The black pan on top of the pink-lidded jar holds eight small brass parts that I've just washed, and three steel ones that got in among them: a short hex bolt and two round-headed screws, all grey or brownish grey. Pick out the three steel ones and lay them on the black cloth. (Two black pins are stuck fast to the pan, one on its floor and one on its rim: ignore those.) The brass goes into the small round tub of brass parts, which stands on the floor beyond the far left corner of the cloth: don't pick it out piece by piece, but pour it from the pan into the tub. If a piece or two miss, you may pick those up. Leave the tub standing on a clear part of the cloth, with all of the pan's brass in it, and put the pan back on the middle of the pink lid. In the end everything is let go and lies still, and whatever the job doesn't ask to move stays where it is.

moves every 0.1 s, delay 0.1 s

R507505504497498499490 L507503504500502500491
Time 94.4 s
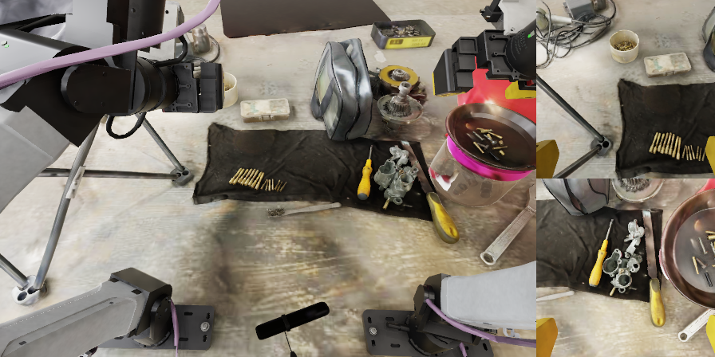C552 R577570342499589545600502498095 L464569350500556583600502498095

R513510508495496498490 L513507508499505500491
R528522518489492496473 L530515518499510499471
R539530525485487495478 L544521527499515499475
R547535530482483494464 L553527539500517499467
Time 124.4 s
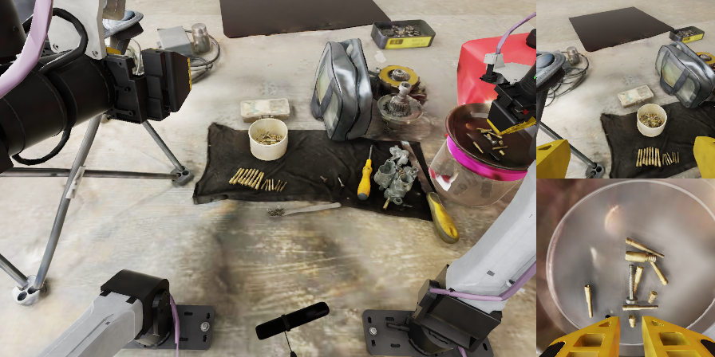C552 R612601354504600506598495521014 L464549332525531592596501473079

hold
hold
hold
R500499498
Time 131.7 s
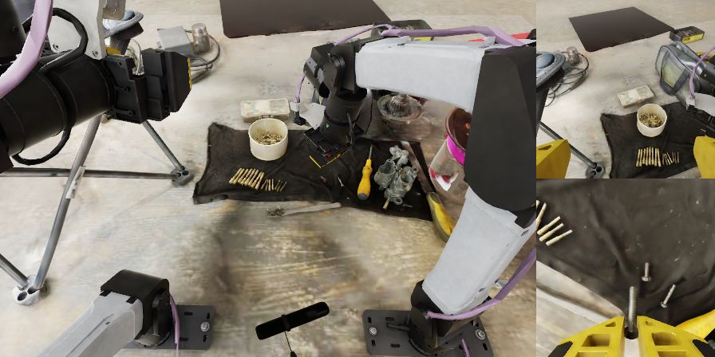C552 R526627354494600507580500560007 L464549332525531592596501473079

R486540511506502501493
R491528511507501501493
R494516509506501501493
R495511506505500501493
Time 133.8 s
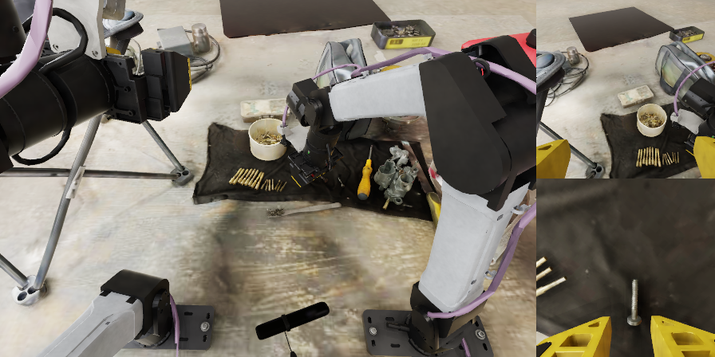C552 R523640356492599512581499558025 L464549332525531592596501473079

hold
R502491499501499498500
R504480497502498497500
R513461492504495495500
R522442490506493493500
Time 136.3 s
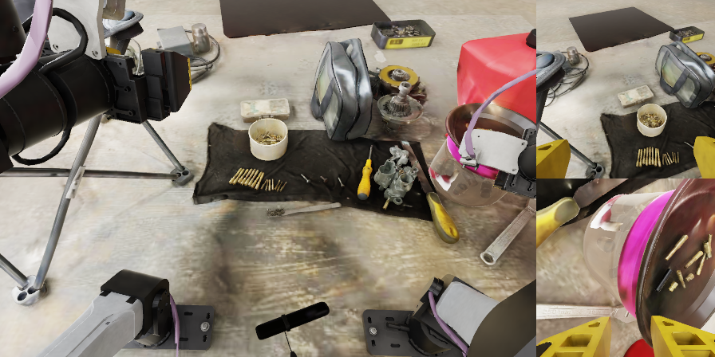C552 R604603333524580555531440574025 L464549332525531592596501473079

R499495503503497499500
R499495502503498499500
R499494502503498499500
R499494502503498499500
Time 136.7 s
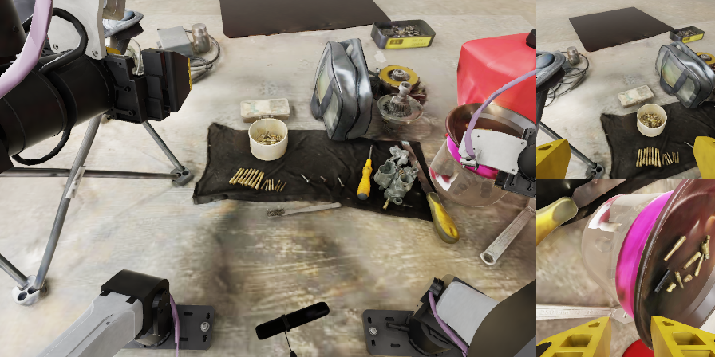C552 R604603333524580555530440574025 L464549332525531592596501473079

R499494502503498499500
R499494502503498499500
R499494502503498499500
R499494502503498499500
R500494502503499499500
R500495502503499499500
R500496501
R500497501
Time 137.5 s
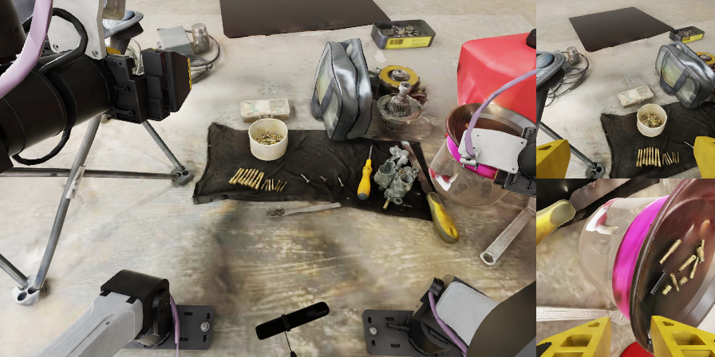C552 R604602334523579557528439574025 L464549332525531592596501473079

hold
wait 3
R501502502
R502506505
R504510508
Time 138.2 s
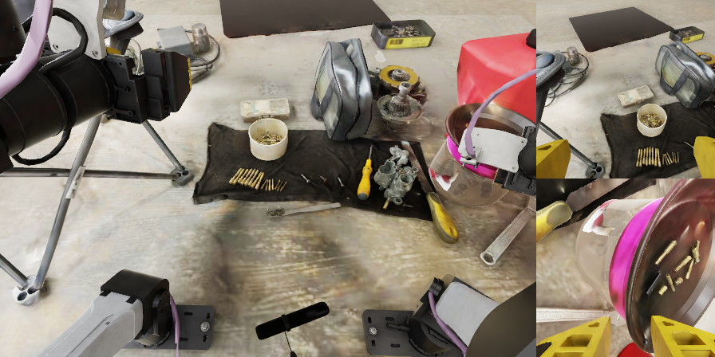C552 R604602334523578558528438573025 L464549332525531592596501473079

R505512510
R506513511
R505511510
R504508509
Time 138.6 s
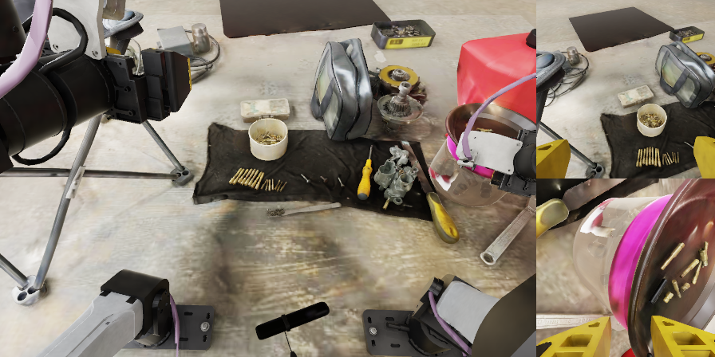C552 R605605336523578558528438573025 L464549332525531592596501473079

R503507508
R502506505499501501475
R501505503499502501475
R501504502499502501490
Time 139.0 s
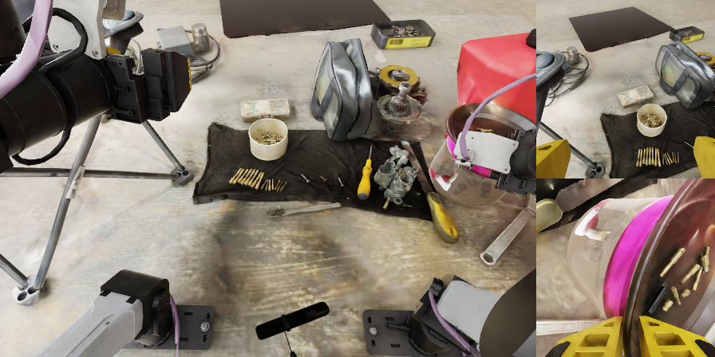C552 R605607338523578558527437573004 L464549332525531592596501473079

R501503502
R501503502
R501503502
R501501502
R501499502500502500496
R502495503502502500496
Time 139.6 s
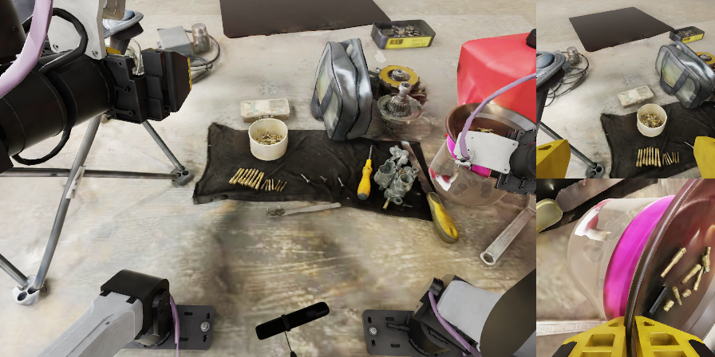C552 R605607338523578558527437573004 L464549332525531592596501473079

R502490503503501499496
R502486503504501499496
R502481504505501498496
R501474501505501498496
R500467499505501498496
R500460497505501498496
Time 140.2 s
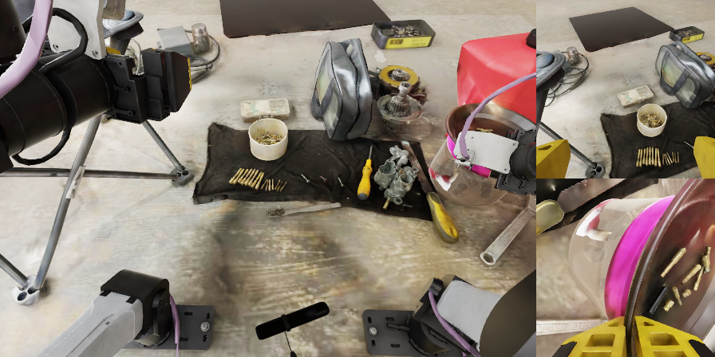C552 R605606337522579557528439574004 L464549332525531592596501473079

R500454498506501497496
R501457499506501497496
R501464499506500497496
R501479498504500498496
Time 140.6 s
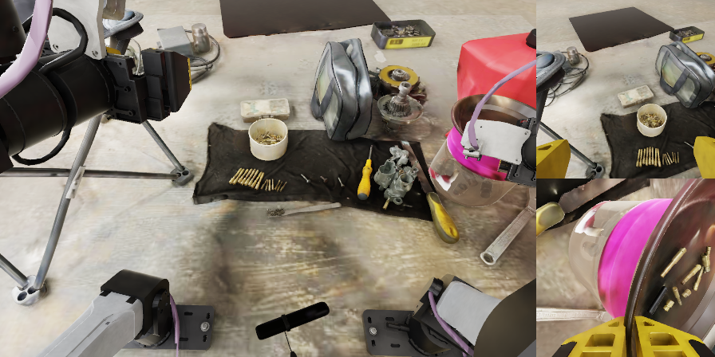C552 R604598336523578558528438573004 L464549332525531592596501473079

R500490498502500499496
R500490500503499498496
R502488503504499497496
R503487504505499497496
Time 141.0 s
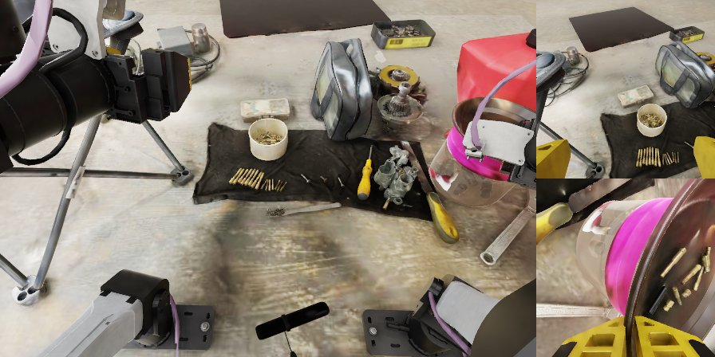C552 R603599334522580556530440574004 L464549332525531592596501473079

R503486504505499497496
R503486504505499497496
R503486504505499497496
R502486505505499497496
R503486505505499497496
R503486505505499496496
R503486505505499496496
R503485505505499496496
R503485505505499496496
R503486505505499496496
R497485504505498496496
R490485503505497497496
R473485503505494497496
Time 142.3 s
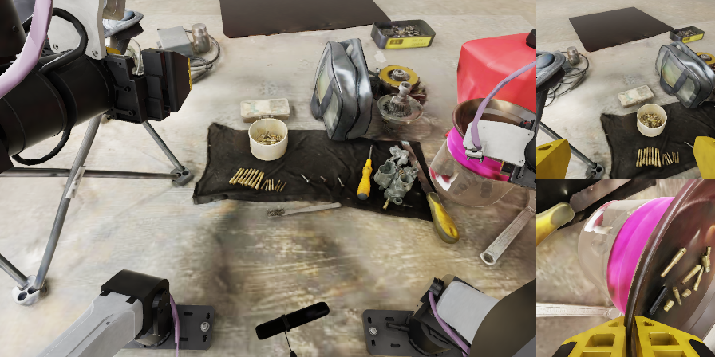C552 R602598334522580556529440574004 L464549332525531592596501473079

R459487502504492497496
R446489500502490498496
R442490497501491499496
R439494497501493500496
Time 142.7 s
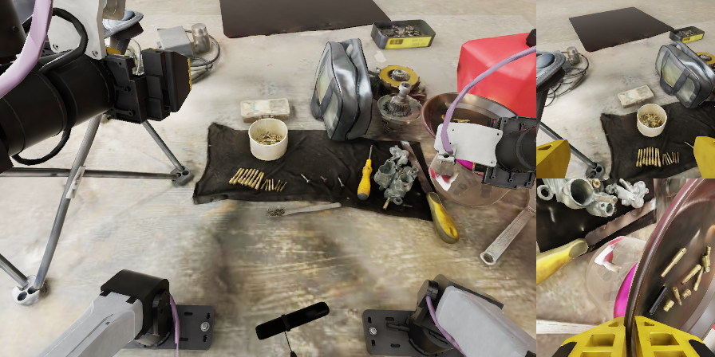C552 R584596334513579559515439578004 L464549332525531592596501473079

R439497497501495501496
R439501500501498502496
R440501503501500502496
R440501507502502502496
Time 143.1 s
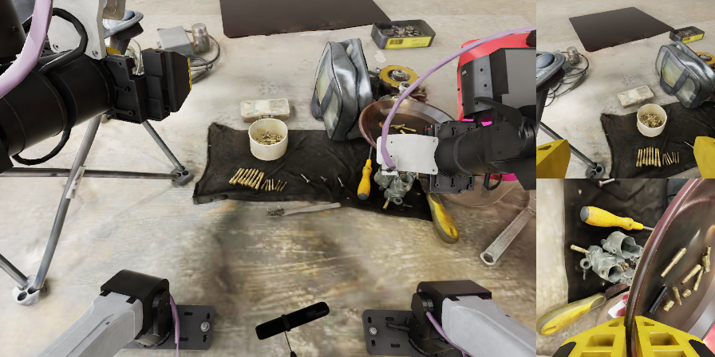C552 R558599332500582557501443582004 L464549332525531592596501473079

R439501510503503503496
R439499513505503503496
R436494518508503505496
R432486523510502508496
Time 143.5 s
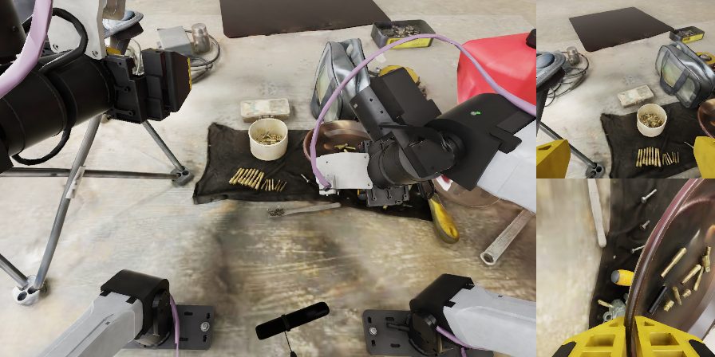C552 R537607330497587549490451587004 L464549332525531592596501473079

R428481527511501510496
R429480531510501512496
R431481532509501512496
R434481534507501512496
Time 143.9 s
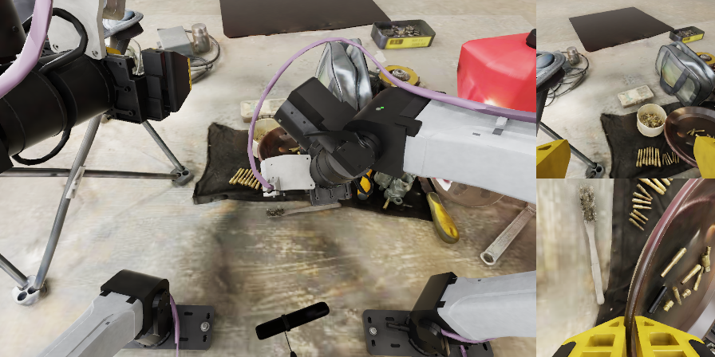C552 R516609334491587548488451586004 L464549332525531592596501473079

R434481533506500513496
R434481532504498514496
R434481530503497514496
R442481527502497514496
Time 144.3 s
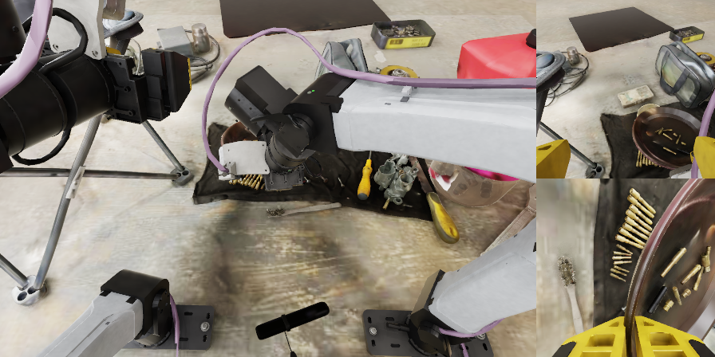C552 R497609341484588546489453587004 L464549332525531592596501473079

R449480524500498515496
R465479518498499516496
R476477516496500517496
R487476514495501517496
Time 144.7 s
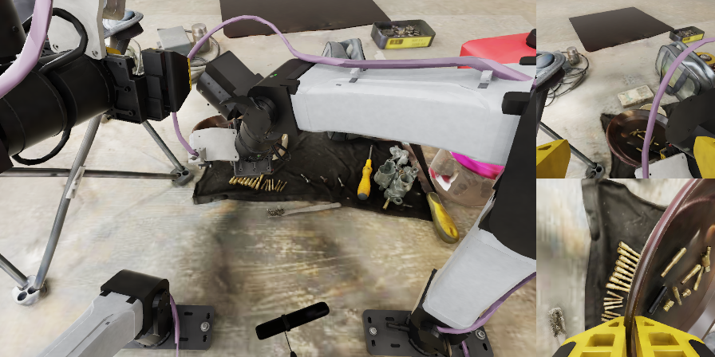C552 R486608344473588539490457590004 L464549332525531592596501473079

R492476515494502518496
R494475514494502518496
R494473511493501518496
R494470510493501519496
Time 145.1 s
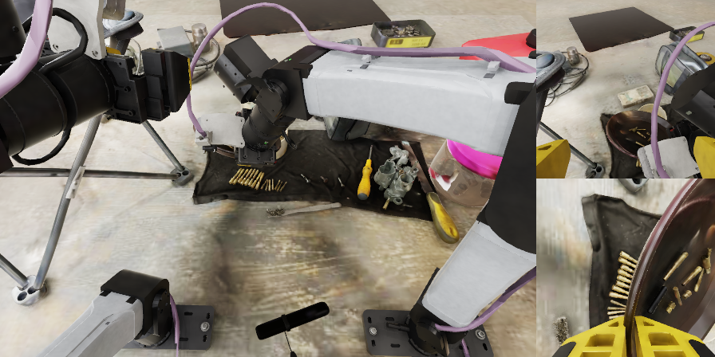C552 R488607347464588530498467594004 L464549332525531592596501473079

R494468510494500519496
R495467510494500519496
R496467509493500519496
R497466510493499521496
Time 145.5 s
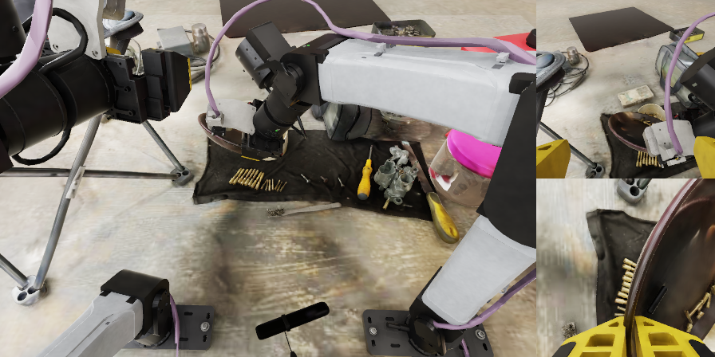C552 R489605349454586521505479598004 L464549332525531592596501473079

R498466510492499522496
R499466510491499523496
R500465511490498523496
R500465511489497524496
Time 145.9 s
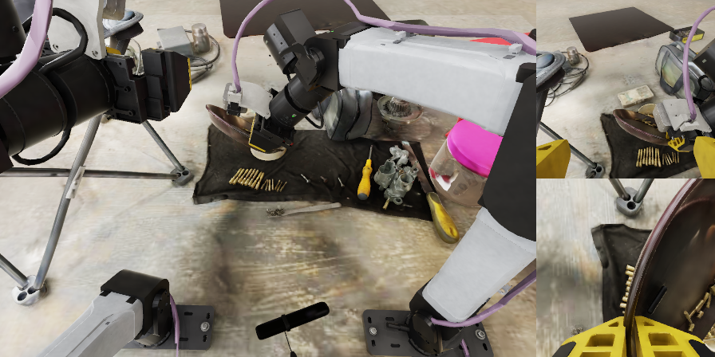C552 R493602352441580512511493599004 L464549332525531592596501473079

R500467511488497524496
R501472510488497523496
R501474508488496522496
R502473508489496522496
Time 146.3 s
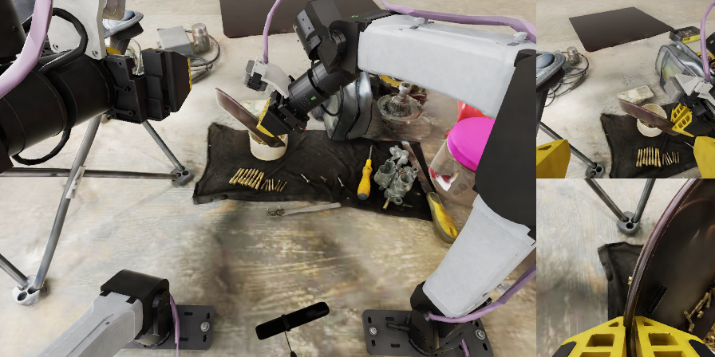C552 R496598356428569504514509599004 L464549332525531592596501473079

R502472509490496521496
R503472509491496521496
R503473509491495521496
R504475509491495521496
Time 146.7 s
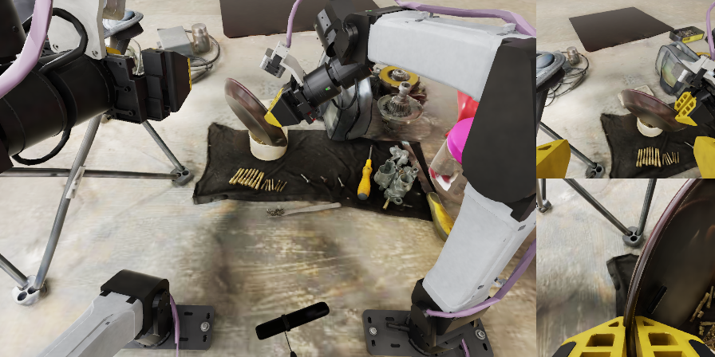C552 R500595360419559497513523596004 L464549332525531592596501473079

R505475509491495521496
R506475507492495521496
R506475506493496520496
R503476503495496518496
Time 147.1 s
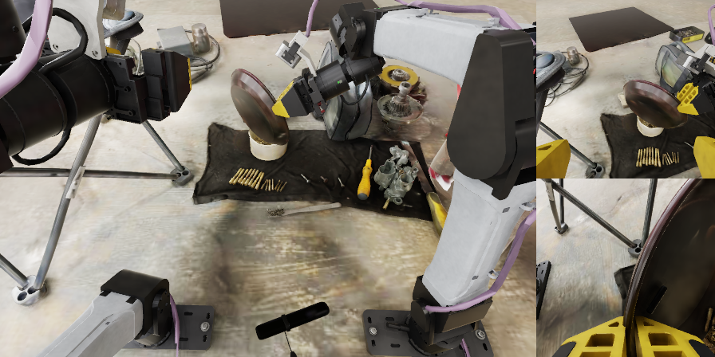C552 R503594364412547492510535593004 L464549332525531592596501473079

R501478501497496515496
R498479499499496513496
R497480499500496511496
R497482498500497509496
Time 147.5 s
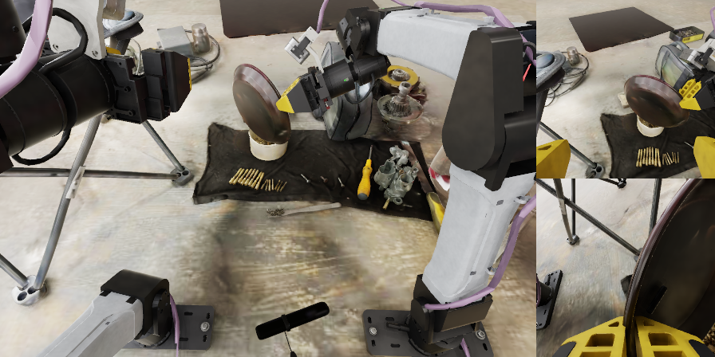C552 R504593365410541490507539592004 L464549332525531592596501473079

R497483499501497508496
R498484500501497508496
R498484500501497508496
R498484500501498508496
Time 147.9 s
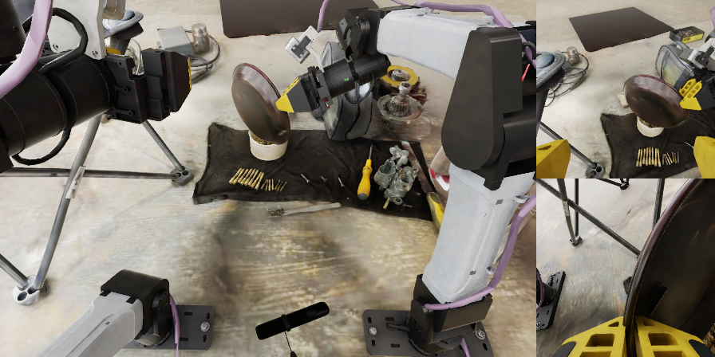C552 R504592365409541489506539592004 L464549332525531592596501473079

R498484500501498508496
R498484500501498508496
R498484500501498508496
R498484500501498508496
R498484500501498508496
R498485500501498507496
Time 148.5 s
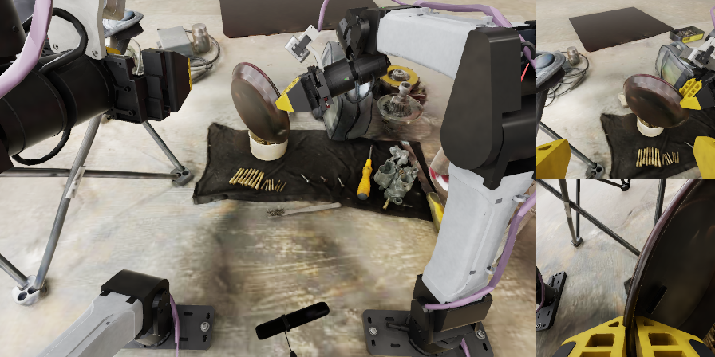C552 R504591365409539489505539592004 L464549332525531592596501473079

R498489500501498506496
R498494499500499504496
R499498499
hold
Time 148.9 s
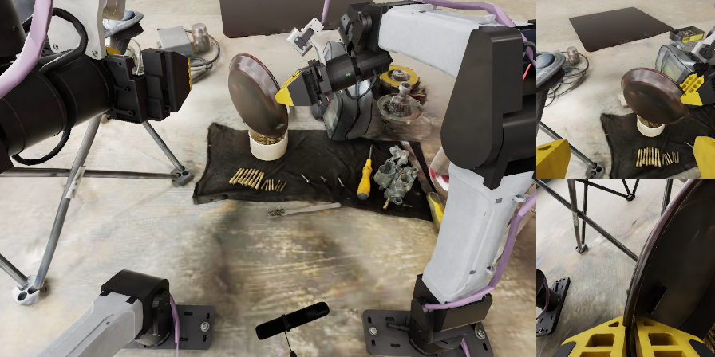C552 R503588365407535488503538592004 L464549332525531592596501473079

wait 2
R496500496502499497496
R492500492505500494496
R485499484513500485496
R478498476520501477496
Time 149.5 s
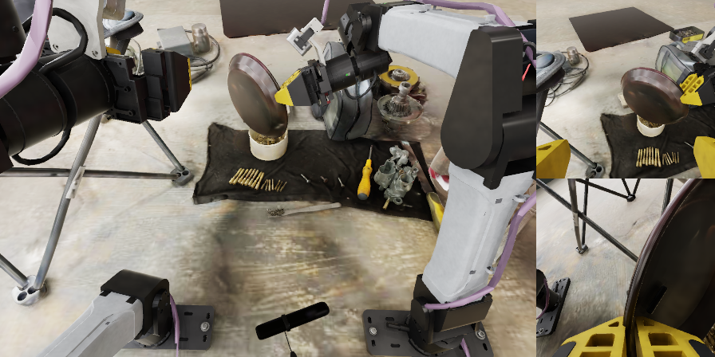C552 R503589365408537488503537593004 L464549332525531592596501473079

R482494469525502469496
R493492469529504465496
R513498473528509461496
R529506475527513458496
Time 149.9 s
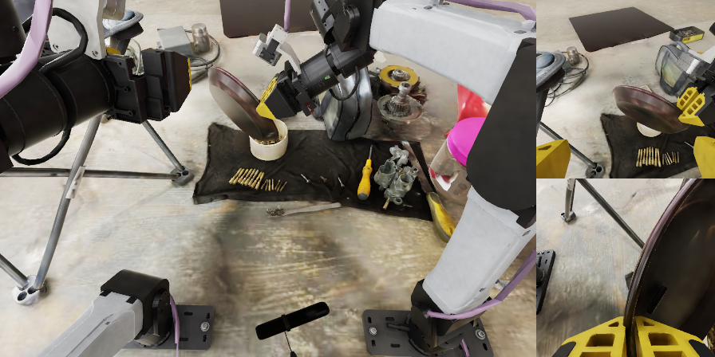C552 R495586351422563497505511599004 L464549332525531592596501473079

R543512477524515457496
R551512479524516457496
R567510486523518460496
R579508491523519462496
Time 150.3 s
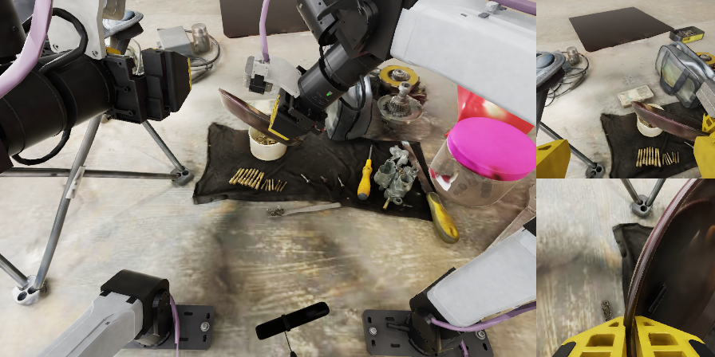C552 R505588340449585517511487599004 L464549332525531592596501473079

R591505495523519465496
R596503497523518467496
R600501498523517468496
R601500499523516468496
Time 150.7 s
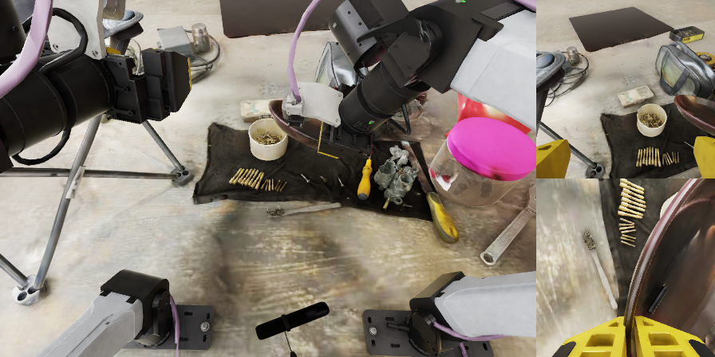C552 R529590335476590537519467593004 L464549332525531592596501473079

R598499499521515470496
R595498499519514471496
R591497501516512476496
R587496502513510479496
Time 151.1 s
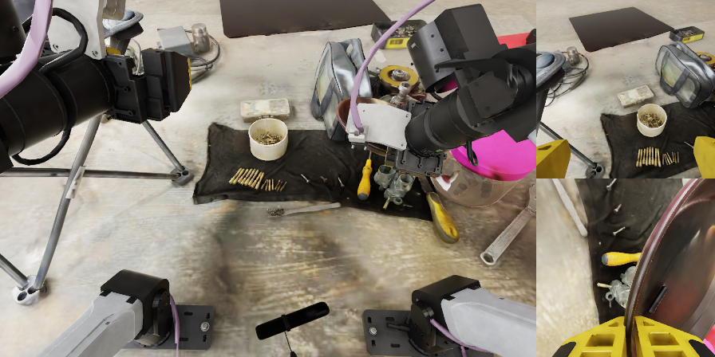C552 R553592331497587549523453585004 L464549332525531592596501473079

R582495505511508484496
R576495506509505486496
R572495507508502488496
R570495507507501489496
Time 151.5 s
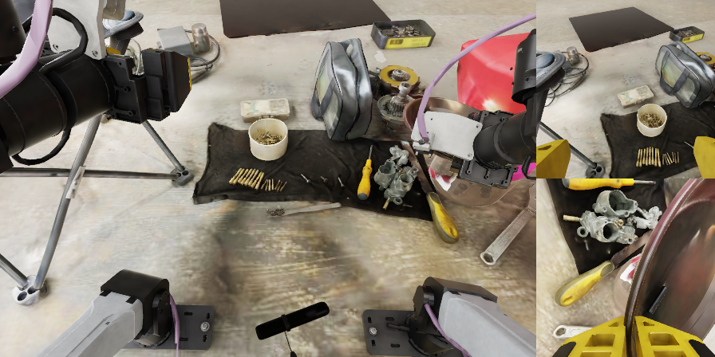C552 R583593329515584553532445577004 L464549332525531592596501473079

R564498509506499489496
R559499511505499489496
R544501515505498489496
R533503518505498490496
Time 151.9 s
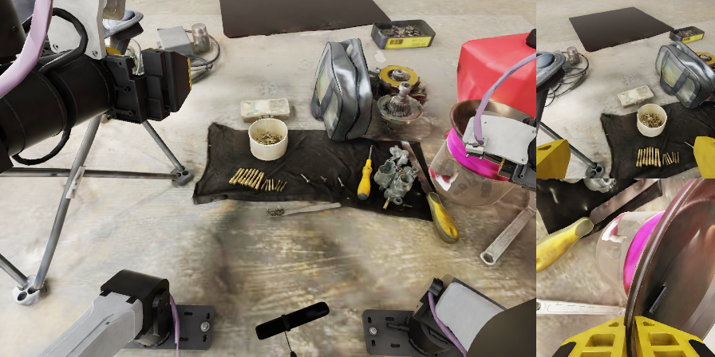C552 R601595330518583553535444575004 L464549332525531592596501473079

R522506518505498491496
R518510515504500492496
R515511510503502492496
R515510508502503492496
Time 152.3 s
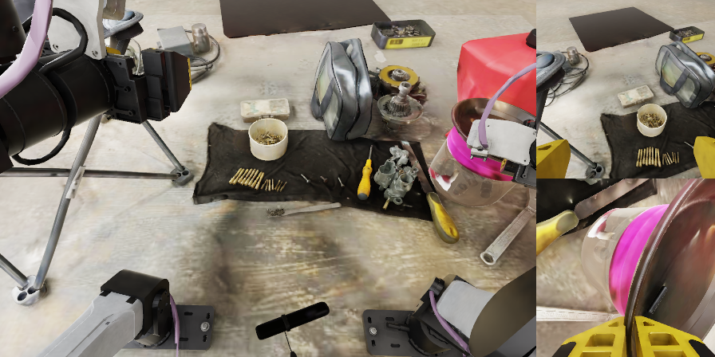C552 R603600334516581556531442575004 L464549332525531592596501473079

R515506506503503492496
R514503505502503492496
R513498504502503493496
R512494503502503493496
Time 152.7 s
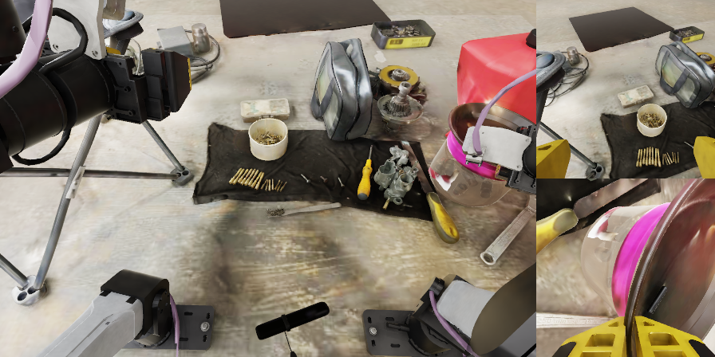C552 R604602335517581557530441575004 L464549332525531592596501473079

R512494503502504493496
R512494503502504493496
R512494503502504493496
R512494502501503493496
R511494502501503493496
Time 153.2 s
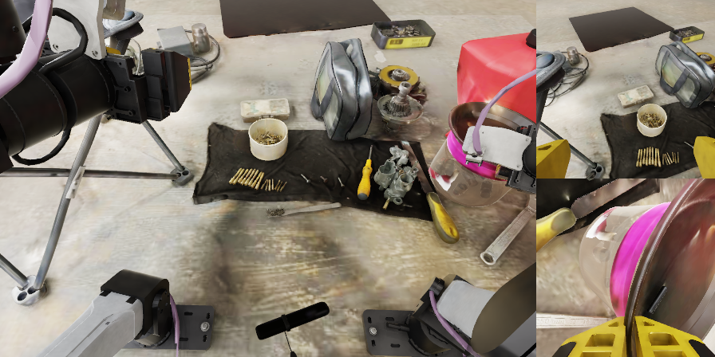C552 R604602335517580557530441575004 L464549332525531592596501473079

R511494502501504493496
R511494502501504494496
R511494502501504493496
R511494502501504493496
R511494502501504493496
R511494502501504493496
R511494502501504493496
R511494502501504493496
R511494501501504494496
R509495500501503495496
R506496500501503497496
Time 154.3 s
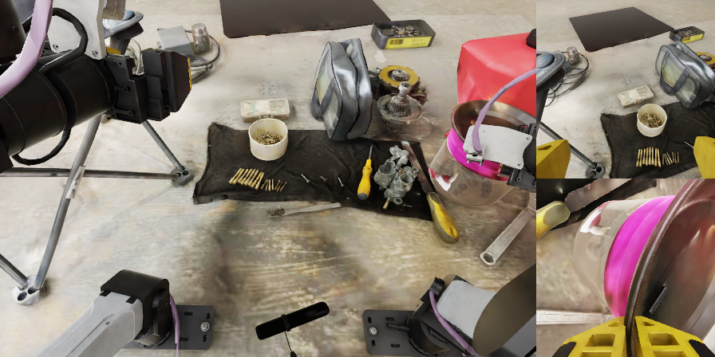C552 R605602336521579557528439574004 L464549332525531592596501473079

R505497499501502498496
R504497499
R503498499
R503498499
R503498499
R503498499
R503498499
R503498499
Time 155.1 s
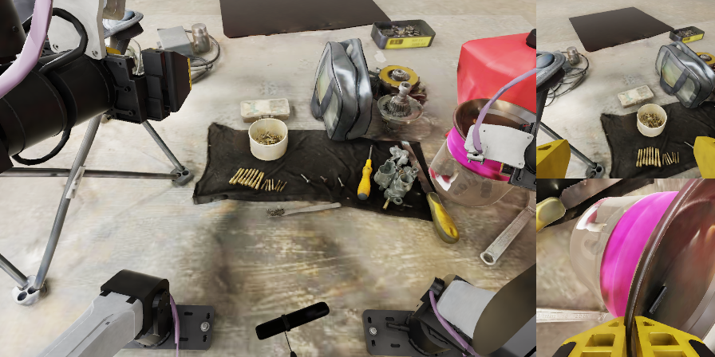C552 R606601336522579557528439574004 L464549332525531592596501473079

R502498499
R502499498
R502499498
R502499499
R502499499
R502499498
R502499498
R502499498
R501499499
R501499499
R501499499
R502501499
R502504499
R502507500499501500496
R502511500
